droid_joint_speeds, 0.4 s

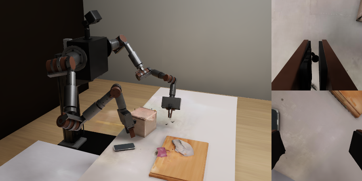R joints -78 53 103 -119 41 116 -20, 459 -438 183, 28 3 -96, 63 -76 16, 72. L joints -130 -93 123 -56 -44 68 52, 586 74 82, 4 -53 -85, -100 -4 -3, 7. Camera 940 -1679 936, -32 88 -34, 94 34 0

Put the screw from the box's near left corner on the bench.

[0.00, 0.00, 0.00, 0.00, 0.00, 0.00, 0.00, 0.00, 0.02, -0.06, -0.10, 0.38, -0.07, -0.29, 0.22, 1.00]
